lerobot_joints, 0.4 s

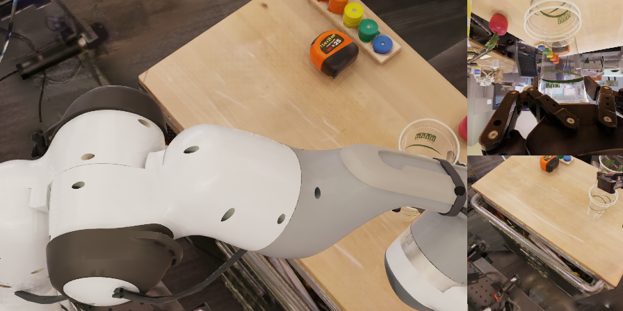R joints -18 16 -20 -112 69 101 -129, 591 -162 211, 47 73 -49, -84 54 -1, 75. Camera 73 -373 1231, 26 34 -90, 80 -61 0
{"j1.pos": -17.5, "j2.pos": 16.0, "j3.pos": -19.9, "j4.pos": -112.5, "j5.pos": 68.8, "j6.pos": 101.2, "j7.pos": -128.5, "grip.pos": 85}

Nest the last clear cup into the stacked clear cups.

{"j1.pos": -17.2, "j2.pos": 16.5, "j3.pos": -20.0, "j4.pos": -111.4, "j5.pos": 69.4, "j6.pos": 102.7, "j7.pos": -125.6, "grip.pos": 85}
